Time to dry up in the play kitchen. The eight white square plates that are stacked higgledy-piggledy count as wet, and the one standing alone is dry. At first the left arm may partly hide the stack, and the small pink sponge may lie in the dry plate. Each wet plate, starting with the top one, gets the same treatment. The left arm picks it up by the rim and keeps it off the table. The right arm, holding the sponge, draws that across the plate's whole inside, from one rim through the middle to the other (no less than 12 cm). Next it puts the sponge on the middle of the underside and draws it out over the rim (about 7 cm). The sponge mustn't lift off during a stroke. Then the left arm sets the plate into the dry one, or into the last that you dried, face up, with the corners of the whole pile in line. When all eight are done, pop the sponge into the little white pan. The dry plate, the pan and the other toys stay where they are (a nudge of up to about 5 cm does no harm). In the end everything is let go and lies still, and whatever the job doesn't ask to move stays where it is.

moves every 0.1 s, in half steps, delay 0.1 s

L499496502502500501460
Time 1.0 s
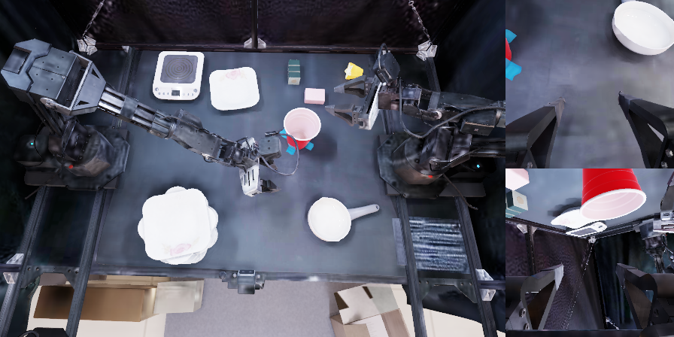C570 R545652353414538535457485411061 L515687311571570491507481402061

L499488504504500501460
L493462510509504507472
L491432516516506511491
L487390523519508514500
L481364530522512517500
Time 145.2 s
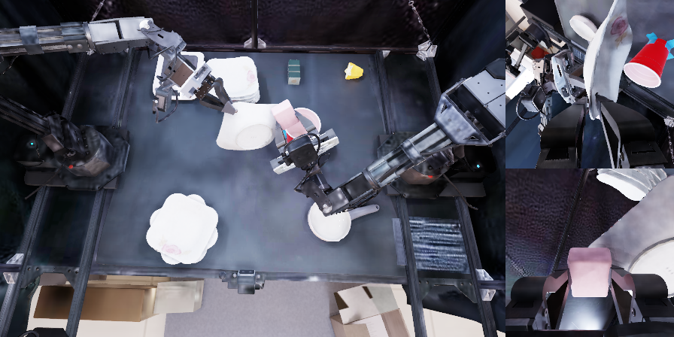C570 R516643338461499592414536464035 L488638334570554453503563578007

R518500501
R518496480 L500500500502500499494
R524498444 L496500515514498494494
R527498414499500498490 L492500529526498491494
R534506389497500497490 L484504558546498484494
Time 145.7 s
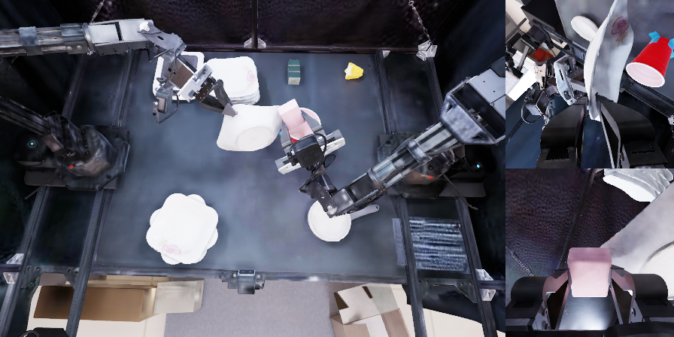C570 R520642334464499593413535466035 L488638333570555454506560580007

R540514380 L478504577562498478494
R540514397 L478514593575496478494
R536514417499500496490 L478518606583494480494
R526510453 L479528609585496485494
R515506475 L481534611587496487494
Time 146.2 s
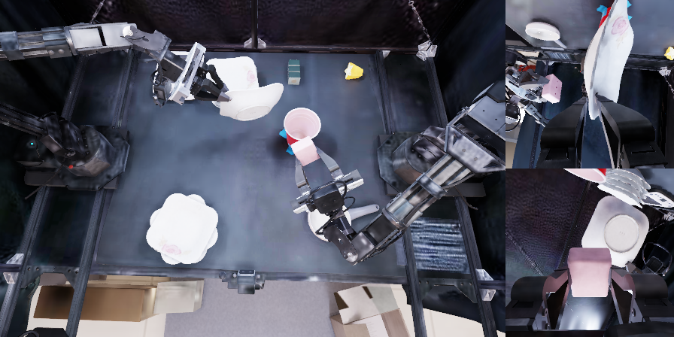C570 R527644313463501593413536465035 L485640346578559481515512598007

R507506491 L479544610591498493494
R505506495 L478548608594500498494
R505504497 L472556606596502505494
R504504495 L469562601597502509494
R504504495 L463570593597502517494
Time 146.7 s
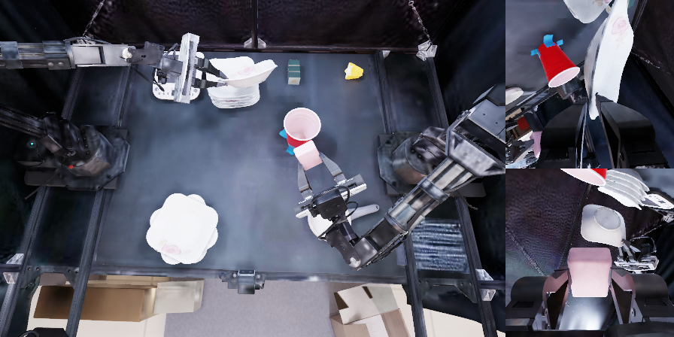C570 R528644312464501593413536466035 L481649366581556518519447583007

R505502497 L457576585595504523494
R503502497 L461560564578504524494
L466546546560502521494
L479526529536500512494
L486514519521500508494
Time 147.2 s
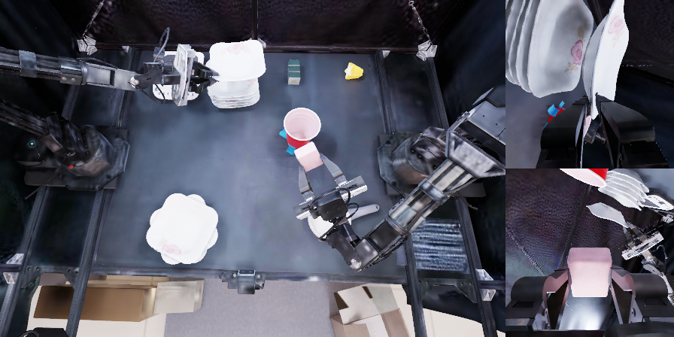C570 R528644311464501593413536466035 L474662379574549545530415543007

L492506512513502506494
L495504509509502505494
L495502511510502503494
L495502511510502503494
L495504509505500504494
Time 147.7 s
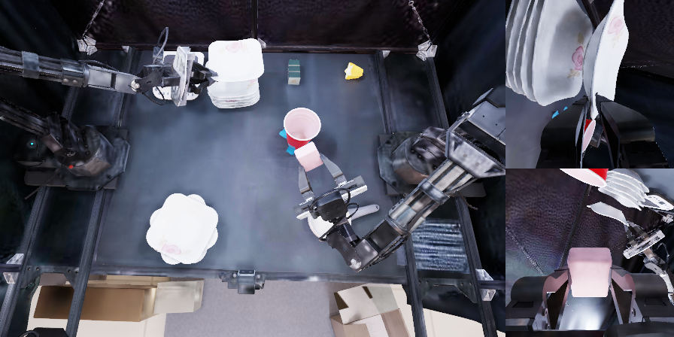C570 R528644311464501593413536466035 L473663379574548547532413538007

L498500508
L498502508
L498498506
L499498504
hold
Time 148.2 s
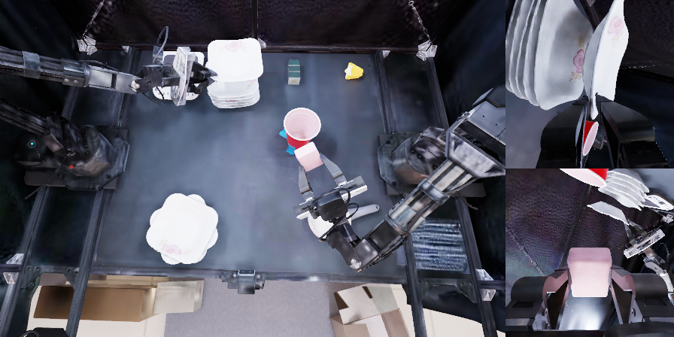C570 R528644311464501593413536466035 L472663380573549548534413537007

hold
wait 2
L502514501495498505494
L501528502491494510494
L503534503490494512494
L504520499494496507494
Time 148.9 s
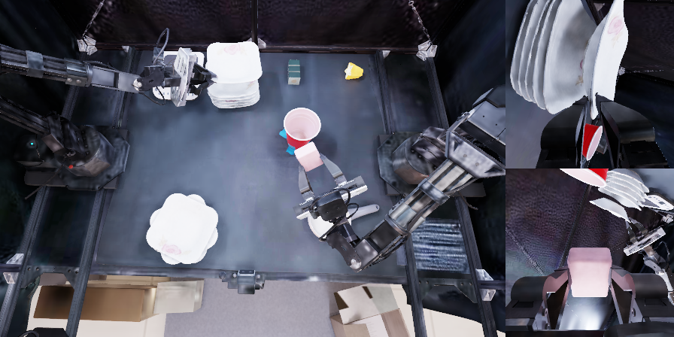C570 R528644311464501593413536466035 L472667381570553548536416540007

L505516497495498505494
L507514496
L508514494
L505514495499502502494
L504512495
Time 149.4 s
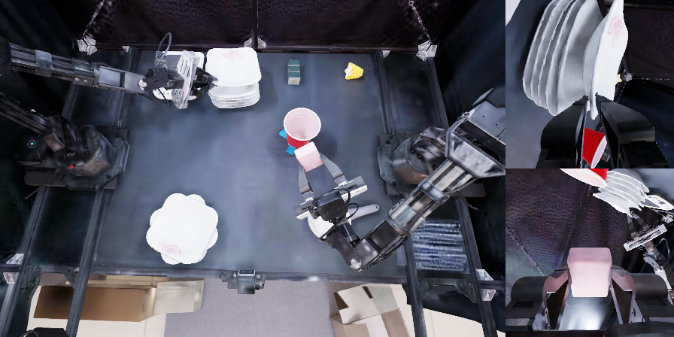C570 R528644311464501593413536466035 L472671382567557548538419544007

L505512495
L505514495
L504512495
L499510496501502502514
L497508495499500502513
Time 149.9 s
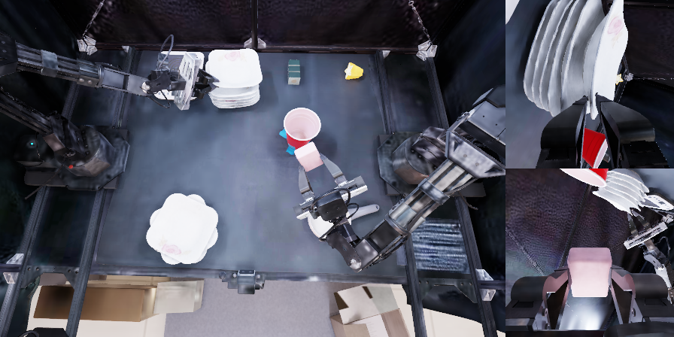C570 R528644311464501593413536466035 L473672382567556548537418544008

L498508493499500502510
L498508493
L498508493
L497508495
L500506494
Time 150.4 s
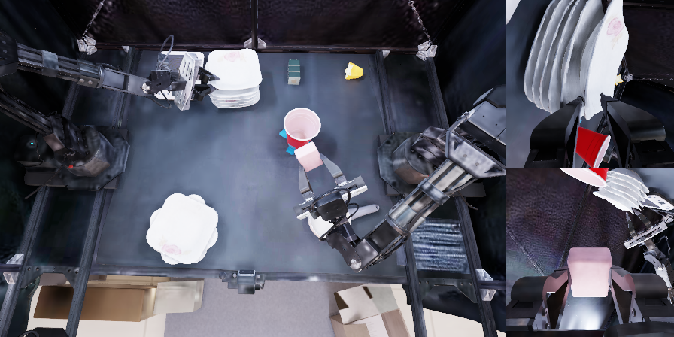C570 R528644311464501593413536466035 L472673382567557549537418544019

L499504496
hold
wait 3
L498500499
L497498497
L489494487
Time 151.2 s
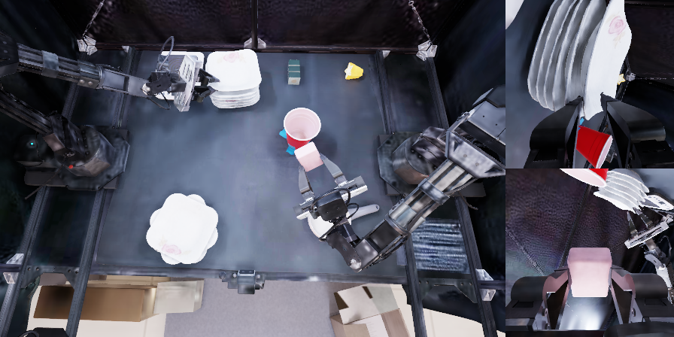C570 R528644311464501593413536466035 L472674381566557548538419544019

L486488477
L478484467501502498500
L472490459498502499500
L479508442497518510500
L488530426495534519500
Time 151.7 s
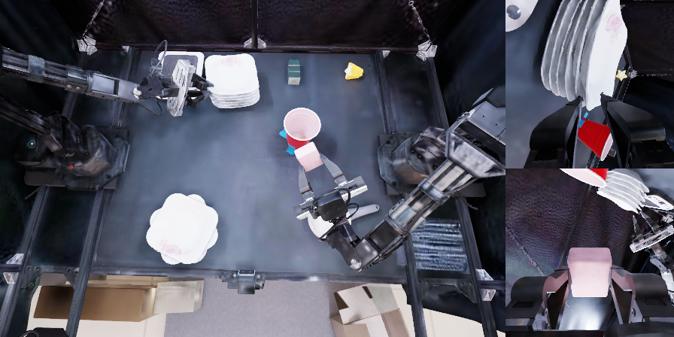C570 R528644311464501593413536466035 L468673375566558547541419542019

L497552401491562531500
L504564383490582537500
L498564368488596534500
L494554367484600527500
L486528367478600512500
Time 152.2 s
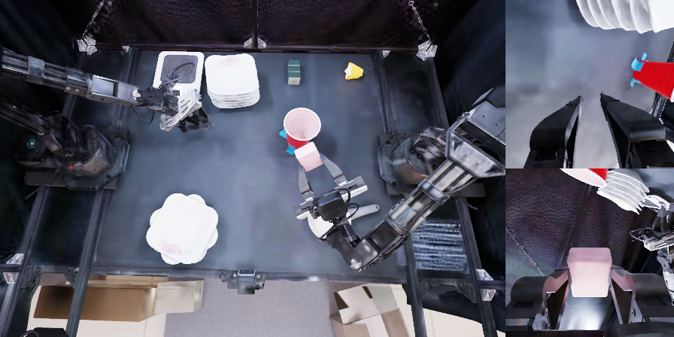C570 R528644311464501593413536466035 L467685350564577505576436509019

L477512369476600506500
L465494374471598494500
L460478378466598486500
L452456393461592476500
L447440402459590470500
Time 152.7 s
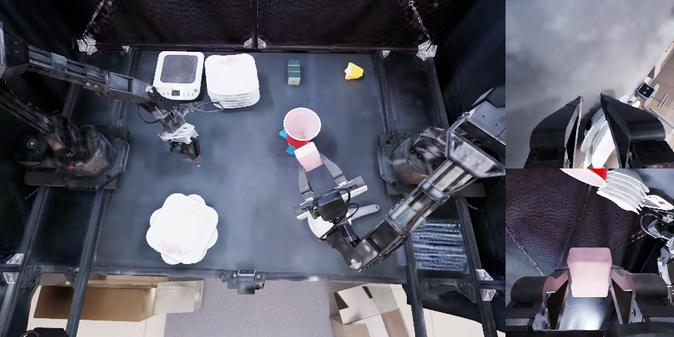C570 R528644311464501593413536466035 L458688321543572446563433460019

L447426423454578464500
L447418437451570461500
L461430462459550468500
L473444478469532477500
L490466493481514486500
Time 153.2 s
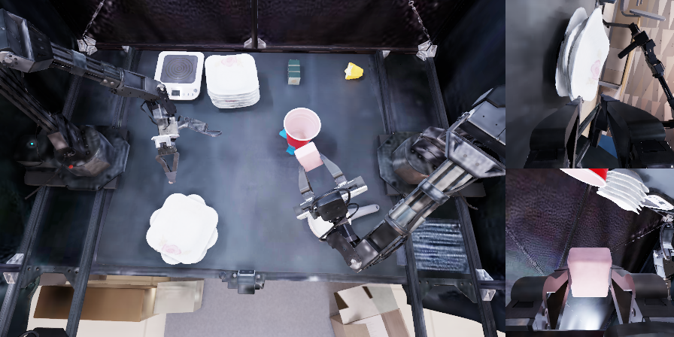C570 R528644311464501593413536466035 L446675305517543411519410460019

L500478500490504493500
L506486502495500496500
L508488502
L508488502
L506490502
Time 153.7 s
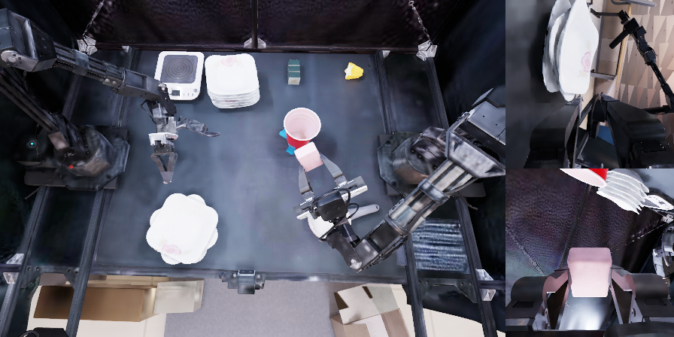C570 R528644311464501593413536466035 L445672304514538408514408464019

L506492502
L504494501
L503496503
hold
hold
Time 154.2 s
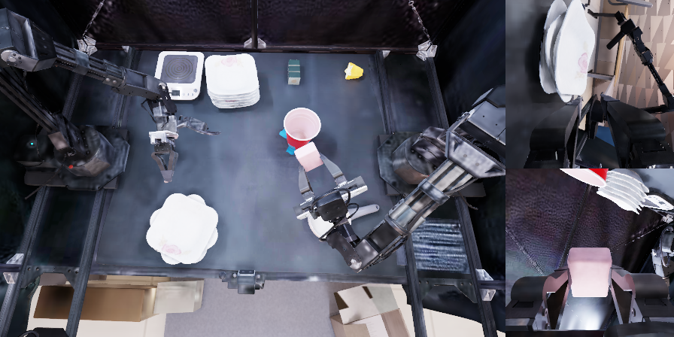C570 R528644311464501593413536466035 L445671304514536408513407465019

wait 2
L499530498
L499560498
L495554496
L491550495499498504500
L489550495
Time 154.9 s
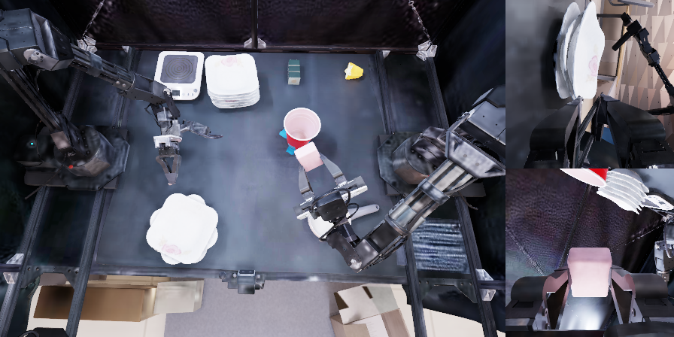C570 R528644311464501593413536466035 L446678304515536408511407465019

L489538495
L493520481
L496510470
L496508463
L493506465
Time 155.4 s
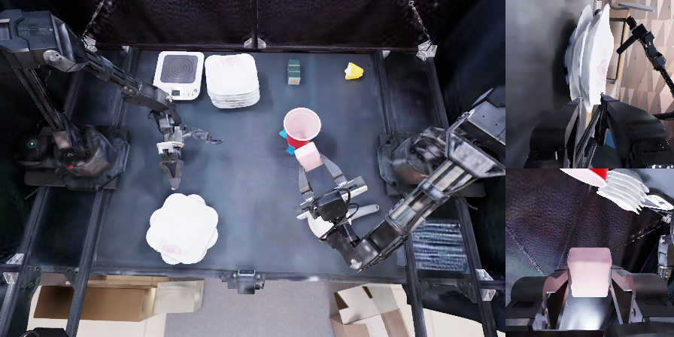C570 R528644311464501593413536466035 L447683302517536408512407466019

L492506471
L491506473
L491506474
L489506480
L489508480
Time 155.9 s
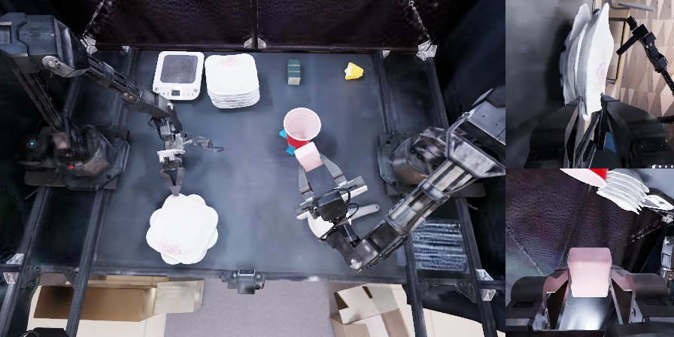C570 R528644311464501593413536466035 L448684298517536408512407466019

L490508478
L488508478
L487506482
L485506487
L486504490
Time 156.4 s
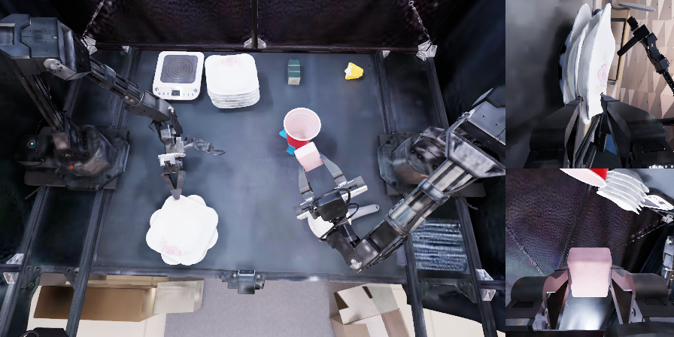C570 R528644311464501593413536466035 L448685296517536408513407466019

L486504490
L486504490
L490502493
L493502496
L497500497
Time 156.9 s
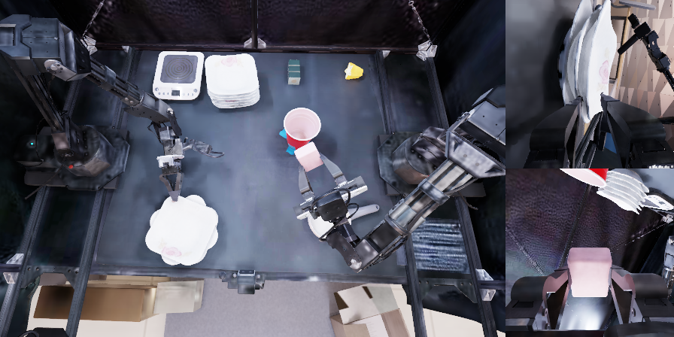C570 R528644311464501593413536466035 L447685295516536408513407466019

hold
hold
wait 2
L500500500500500500481
L500500500501500498481
L502498501501500498493
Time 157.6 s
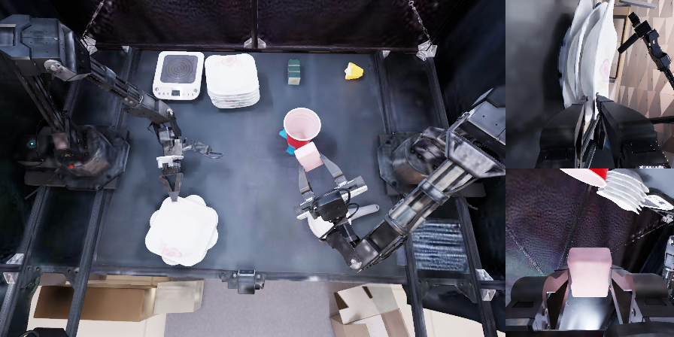C570 R528644311464501593413536466035 L447685295515536408513407466008

L502498501501500498494
L500500500500500500494
hold
L502496501
L502492501
L502474501
L504456501
L508436502501502498494
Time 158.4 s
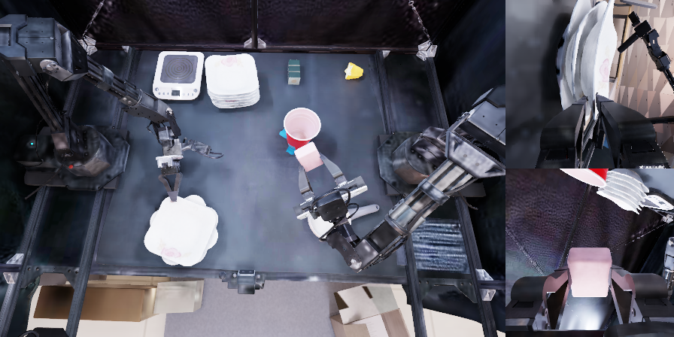C570 R528644311464501593413536466035 L446684295515537408514407465008

L513424504501506498493
L527418508509518498493
L535418510516526501493
L541424518530530502493
L543430525541528503493
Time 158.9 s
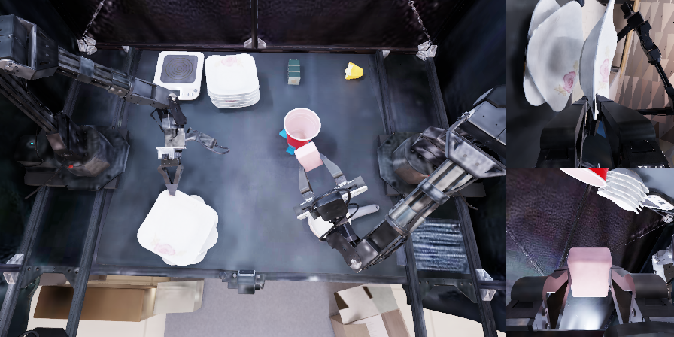C570 R528644311464501593413536466035 L449670296503543410514411457008

L547436532549520504493
L550438537554514501493
L557440541557502498493
L558440544558496494493
R494500498 L563438547558486487493
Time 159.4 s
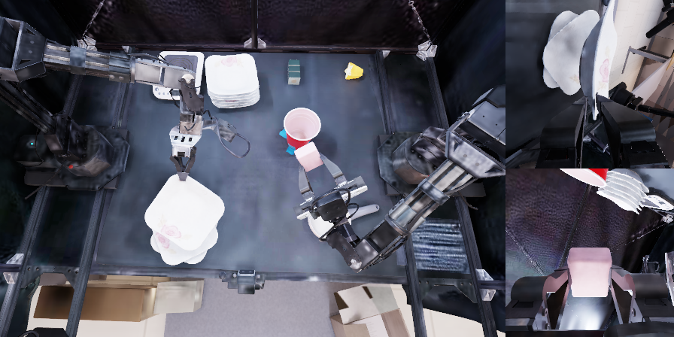C570 R528644311464501593413536466035 L458659302488574433513434426008

R488500497499500498490 L567436548557482481494
R462504487498500491490 L574430548555474474493
R439506481496500486490 L576428547552472469494
R408508480497500482490 L579422543548468462494
R390512479495500480490 L581418544543468458494
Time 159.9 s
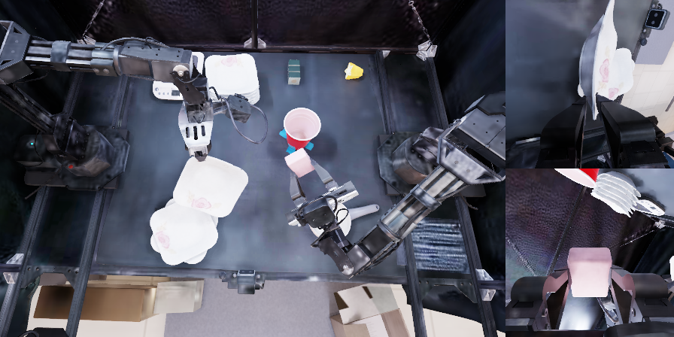C570 R521646308462504593417543464035 L471650312503595469521469407008

R382510485495498480490 L583416538538470453494
R382508489495498482490 L581414536535470450494
R401502497498498487490 L570418526528476454494
R416496501498498491490 L560422521521482456494
R447492504 L542440514511490468494
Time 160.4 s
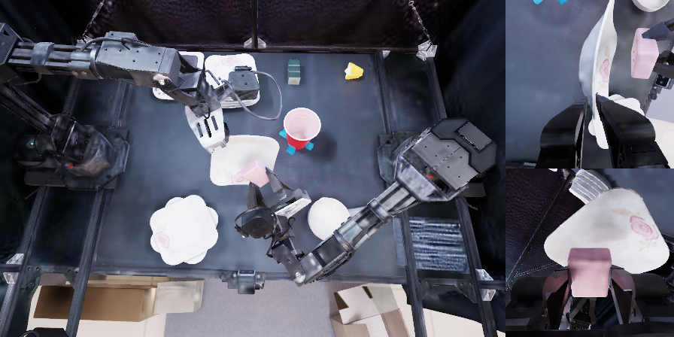C570 R499650304462512592427557462035 L485640318531595499533488406008

R470490504 L530450513507492477494
R486488506 L521456508502494484494
R491486504 L517460507500496485494
R492488506 L513466506499496487494
R494488507 L513466506499496487494
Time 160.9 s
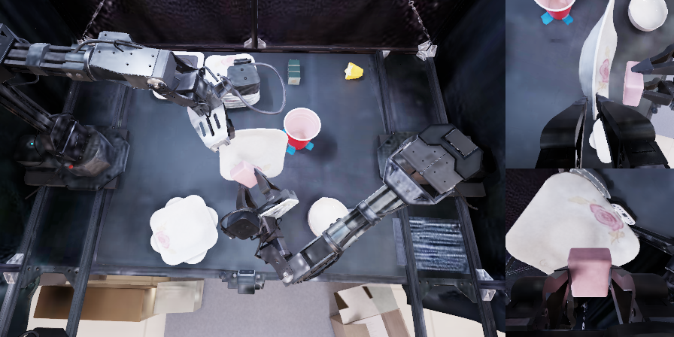C570 R494651303462513591428558462035 L488637319538593503534490407008

R494488507 L513466506499496487494
R496488507 L513466506499496487494
R497492503 L511472505499498489494
R499494502 L505482504500498494494
R500494500 L503490505
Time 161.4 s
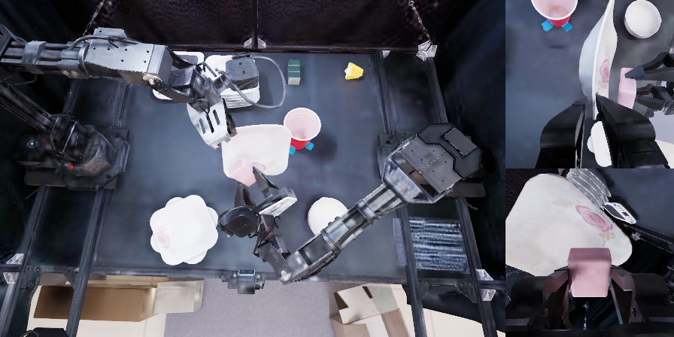C570 R493650304462513592427557462035 L489634319542591504535488407008

R500496500 L502496501
R500496500
R500496500
R500496500
R499496502
R500496500
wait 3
R498500499
R497502497
R488512492499498496490
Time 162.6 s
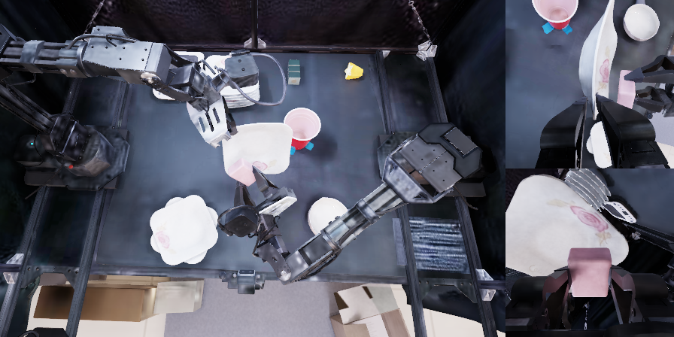C570 R493649304462513592427557462035 L489633319542590504535487407008

R479524486500498494490
R469538485500498492490
R465548484502498492490
R471546494502498494490
R476542506502500494490
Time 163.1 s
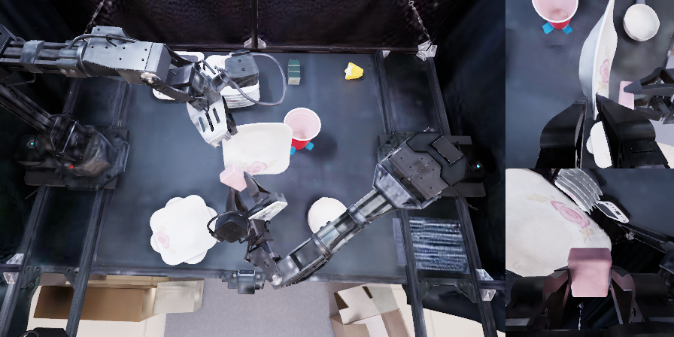C570 R488652302461514591429558460035 L489633319542590504535487407008

R482536518
R488532528
R493528523
R499526518
R507518510
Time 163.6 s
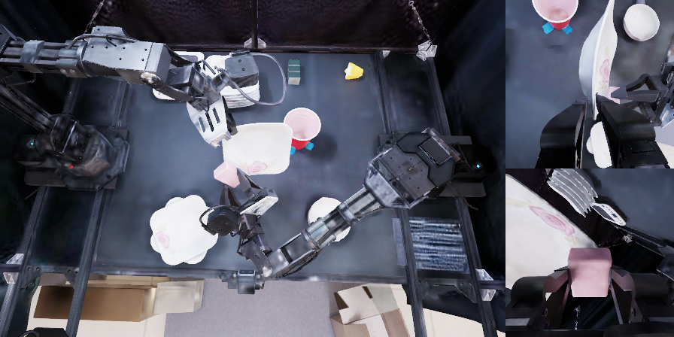C570 R484656305461515591429558460035 L489633319542590504535488407008

R512512510
R520500516
R529490521
R532484526
R534484528 L499500496
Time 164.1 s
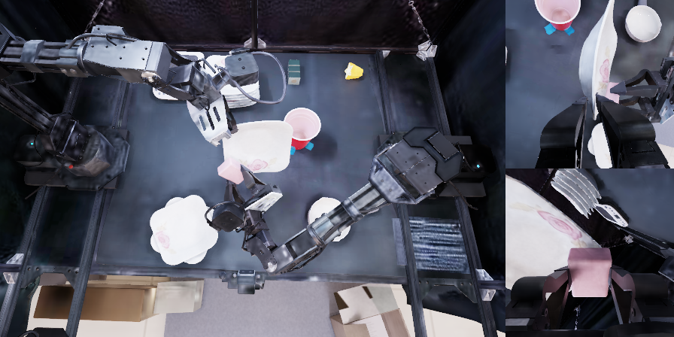C570 R487655308460515591430559460035 L489633320543590505536488407008

R533490537 L499500496
R531494544
R530494548
R531494551
R532494547
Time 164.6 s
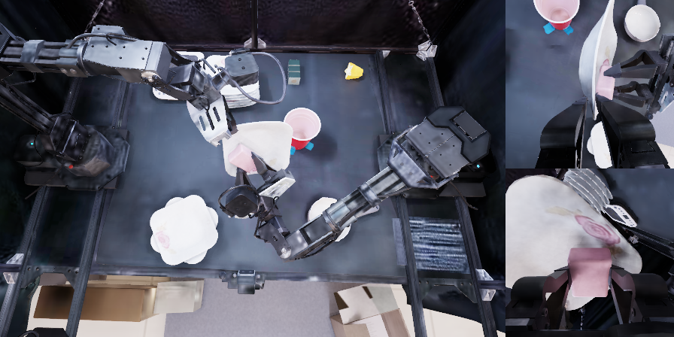C570 R493651314459515590430559459035 L489633320542590504536488407008

R534492543
R534488535
R534488528
R535486524
R536486521 L499504498
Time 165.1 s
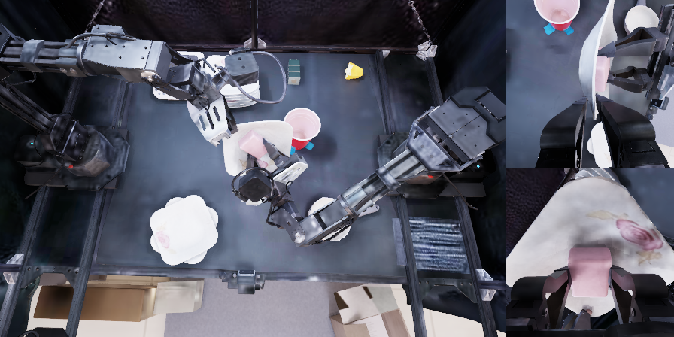C570 R500646320459515590430558459035 L489632320543590505536488407008

R540480513
R542476506 L497502495
R543474504 L497502495
R543474502 L499504496
R541478508 L499504496
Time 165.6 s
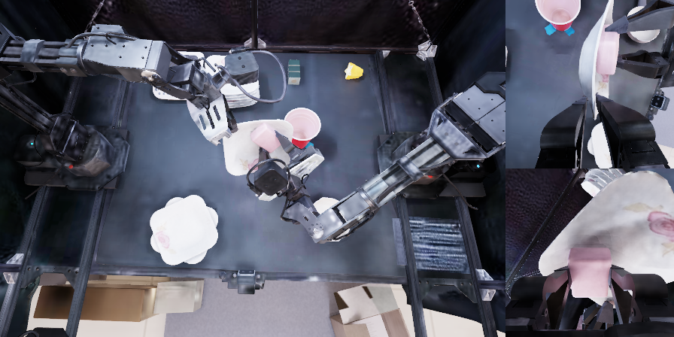C570 R506639320459515590430558458035 L490632320543590505536488408008

R540482512
R539486517504502495490 L499504498
R536490519504502495490
R527500516504502493490
R519504514504504495490
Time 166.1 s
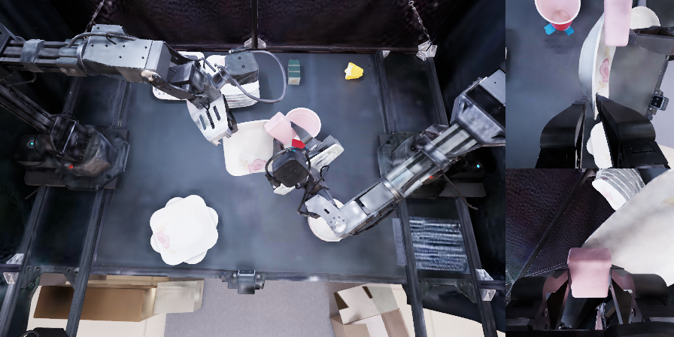C570 R513632322459515590429557458035 L490632320543590504536487408008

R513508498504502493490
R513506483504502495490
R524504451502504501490 L499500502491488502494
R537500423500508506490 L500502508482476503494
R551506402498508514490 L500504521463448506494
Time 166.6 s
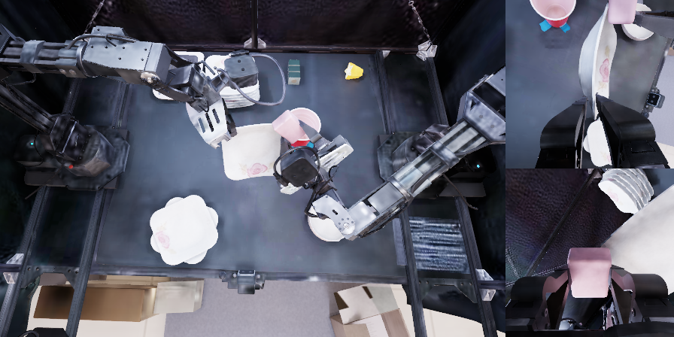C570 R518629320462514591427556460035 L489633318542591502538484409008

R561512395499508518490 L503504534448424508494
R556514412499508516490 L506504545438404513494
R547514430503506511490 L506506545433398516494
R526516460503504505490 L507506541430398520494
R512516474 L507506540429400521494
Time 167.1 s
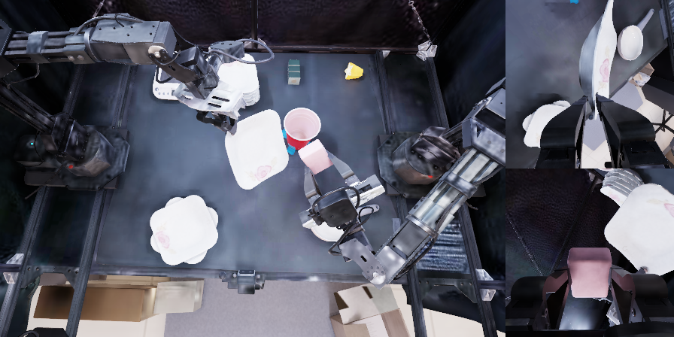C570 R529628304465512593418544464035 L489633320538591485582459460008

R502516486 L506508539428400525494
R499516489 L506512537427400529494
R479526494504500501490 L508510538427402531494
R461532497501502502490 L509510540424402532494
R434542514500506508490 L511508543424402534494
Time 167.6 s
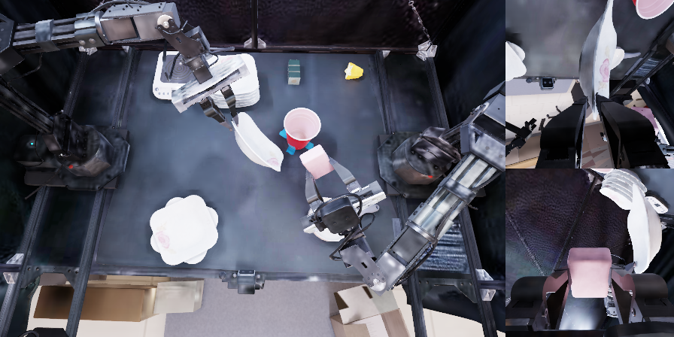C570 R528630302465511593417542464035 L489634324539584464586480547008

R412548531499508512490 L511508543421402536494
R400556544498510514490 L510508545421404538494
R396558549498508514490 L510504546419404537494
R409556551499508512490 L506502545426416533494
R422550548499506510490 L502500544434426529494
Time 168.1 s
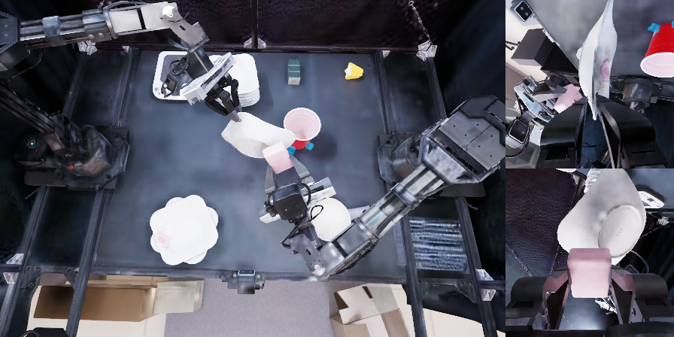C570 R509639309470511595411532468035 L491636329549571449530541586008

R449536533500504506490 L500498535455450520494
R467524520 L500496529472468511494
R485514508 L498496522484482504494
R493510502 L498496520491488504494
R496508499 L498492522493490502494
